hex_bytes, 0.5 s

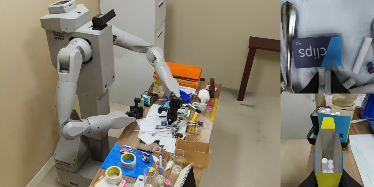R 1 1271 1665, 33 29 90, 94 0 -34, 25. L 209 1291 1516, -18 98 2, 15 1 99, 17. Camera 1310, 0 56 83, 100 0 0

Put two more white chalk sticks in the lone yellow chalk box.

800800800800800800C0C8D681D61584082773ED9C
